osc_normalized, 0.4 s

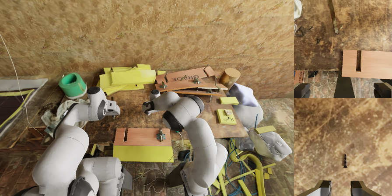R 531 -47 60, 0 2 -100, 72 -69 -1, 24. L 332 308 328, 2 1 -100, 0 -100 -1, 78. Camera -117 35 1091, 62 -2 -79, -4 -100 -1

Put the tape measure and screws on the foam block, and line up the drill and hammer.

[-0.001, 0.005, -0.002, -0.007, -0.005, -0.003, 0.39, 0.000, 0.000, 0.000, 0.000, 0.000, 0.000, -1.00]
